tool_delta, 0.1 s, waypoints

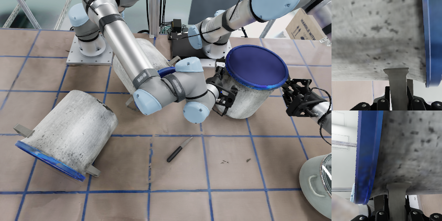R 274 585 521, 50 32 80, -5 94 -34, 21. L 541 583 483, -21 32 92, 5 -94 34, 23. Camera 795, 5 87 49, 100 -6 0

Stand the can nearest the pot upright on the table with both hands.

R500505498499499499479 L501496499500500500477
